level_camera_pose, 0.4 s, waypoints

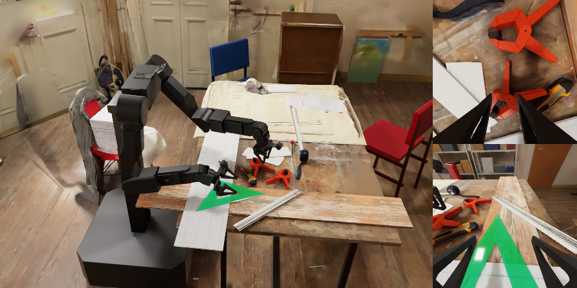R 84 1135 1329, 93 35 -7, -8 2 -100, 99. L 247 1160 1558, 19 98 -10, -51 1 -86, 44. Camera 1223, 0 56 83, 100 0 0
R521784582593535493492502400099 L562790640519598490449501414044

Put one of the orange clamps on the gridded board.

R521783582 L564792639516598492449501414043
